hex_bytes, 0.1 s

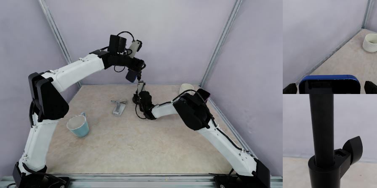R -17 472 622, -17 0 98, 98 0 17, 16. L -21 259 615, 57 40 72, 75 12 -65, 92. Camera 575, 0 64 77, 100 0 0

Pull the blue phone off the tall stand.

800800800800800800FFF8008008008008008096EF
